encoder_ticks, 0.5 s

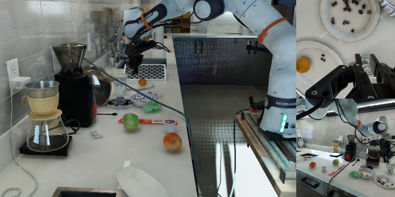R joints -24 49 -17 -69 4 124 -2, 627 -475 141, 0 -20 -98, 57 81 -17, 21. Camera 437 1143 490, 7 -95 -30, -100 -7 0
1780,2605,1859,1258,2092,3458,2030,21

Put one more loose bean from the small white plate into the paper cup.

1742,2637,1857,1228,2230,3432,2294,20
